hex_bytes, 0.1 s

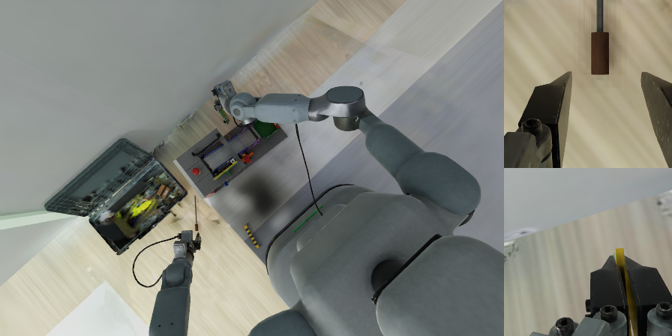R -158 1180 369, -43 84 32, 81 21 54, 4. L -258 1210 -223, -2 95 32, 100 0 7, 37. Camera 1283, 0 100 6, 100 0 0

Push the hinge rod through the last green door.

800800800800800800FFF7F580283A800800800A4F
